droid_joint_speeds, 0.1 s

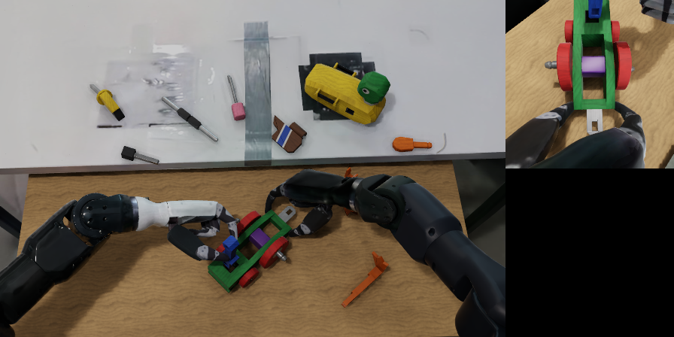R joints -53 -25 66 43 -5 -26 19, 454 -58 -37, -41 39 -83, 69 72 0, 52, tips 0 96 172, 1 165 187, -13 98 116, -31 103 119, -51 105 116. L joints -40 35 -48 20 -24 -6 -40, 372 28 39, -62 -78 -11, 78 -61 -13, 11, tips 37 96 172, 37 128 181, 37 94 119, 53 96 115, 70 102 111. Camera 126 -17 905, 42 2 -91, 4 -100 0

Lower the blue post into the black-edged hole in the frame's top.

[0.00, 0.00, 0.00, 0.00, 0.00, 0.00, 0.00, 0.98, -0.001, 0.009, -0.003, 0.000, 0.000, 0.000, 0.000, 0.000, 0.000, 0.000, 0.000, 0.000, 0.000, 0.000, 0.000, 0.04, -0.02, -0.01, 0.01, 0.03, -0.03, 0.02, 1.00, 0.000, 0.000, 0.000, 0.000, 0.000, 0.000, 0.000, 0.000, 0.000, 0.000, 0.000, 0.000, 0.000, 0.000, 0.000]
